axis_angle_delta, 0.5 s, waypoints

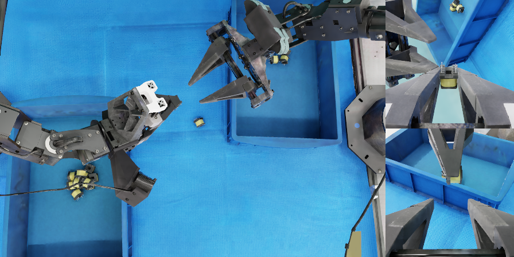R 28 -27 224, -49 83 -25, 86 51 0, 32. L -1 22 224, 43 -75 -50, -25 43 -86, 13. Camera -163 9 802, 21 -4 -98, 0 -100 4

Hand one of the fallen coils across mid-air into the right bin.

right position: -1.9 3.5 -0.6; rotation: 0.78 0.00 0.62 0.4; gripper: 3.2
left position: 0.0 -0.1 -0.3; rotation: 0.93 -0.35 0.13 0.3; gripper: 0.0
